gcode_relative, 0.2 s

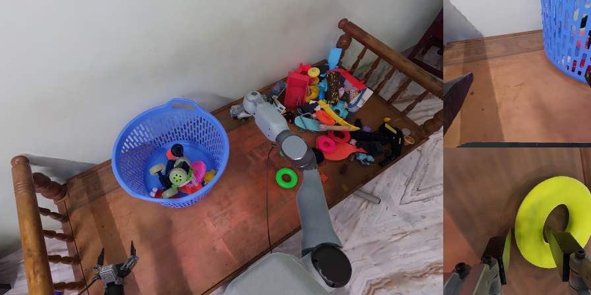R 777 -472 19, 43 -13 -89, 85 -27 45, 35. L 420 324 170, 93 -27 -26, -28 -96 0, 101. Camera 120 57 1081, 43 -26 -86, -52 -86 0

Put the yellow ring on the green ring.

T1 G91 G1 X0.2 Y0.3 Z-1.1 A0.0 B0.0 C0.2 S0.0
